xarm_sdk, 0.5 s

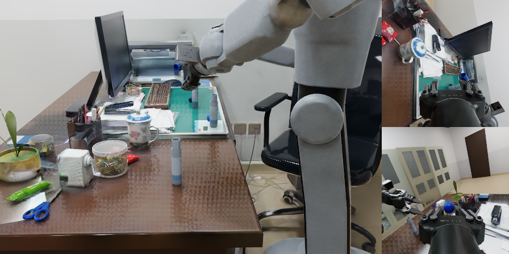R 458 38 252, 44 88 -18, 83 -47 -28, 27. L 397 148 241, 63 -66 -40, 11 -44 89, 56. Camera -62 1186 488, 36 -87 -34, -92 -38 -1
right.set_servo_cartesian([457.6, 38.2, 251.7, -121.9, -70.4, 3.9])
right.set_gripper_position(227)
left.set_servo_cartesian([397.2, 147.7, 241.3, 114.3, -11.7, 38.5])
left.set_gripper_position(468)

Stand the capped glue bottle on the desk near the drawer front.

right.set_servo_cartesian([461.4, 38.8, 266.4, -149.2, -65.0, 29.1])
right.set_gripper_position(0)
left.set_servo_cartesian([358.3, 184.3, 217.8, 118.0, -23.2, 41.2])
left.set_gripper_position(469)
